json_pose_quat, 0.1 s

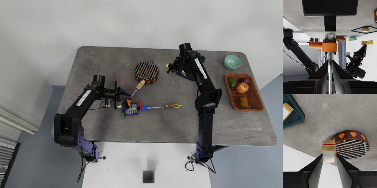R 543 -159 160, 41 27 -87, -66 75 -8, 26. L 298 103 196, 7 -93 -36, 100 6 3, 6. Camera -126 47 979, 49 -1 -87, 1 -100 2
{"right": {"position": [0.543, -0.159, 0.160], "rotation": [0.250, -0.350, 0.901, 0.054], "gripper": 0.026}, "left": {"position": [0.298, 0.103, 0.196], "rotation": [0.420, 0.570, 0.595, -0.380], "gripper": 0.006}}

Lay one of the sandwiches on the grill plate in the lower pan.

{"right": {"position": [0.518, -0.131, 0.167], "rotation": [0.245, -0.406, 0.877, 0.075], "gripper": 0.024}, "left": {"gripper": 0.000}}
